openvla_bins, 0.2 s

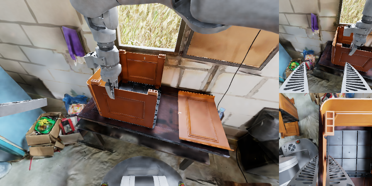R -129 7 567, -4 71 70, 26 -67 69, 26. L -317 25 292, -4 -11 99, 100 0 4, 119. Base. Camera 641, 0 -72 -70

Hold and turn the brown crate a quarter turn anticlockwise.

127 132 132 128 127 128 56 128 128 128 128 128 128 253 128 128 128
